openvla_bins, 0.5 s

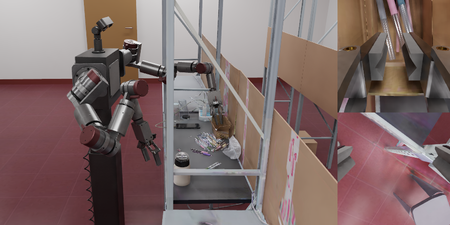R -66 223 1485, 30 91 28, 55 8 -83, 82. L 315 62 2131, 19 98 4, -98 19 7, 17. Camera 855, 0 -94 -34

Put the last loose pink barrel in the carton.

128 128 128 128 128 128 254 124 119 123 128 128 128 46
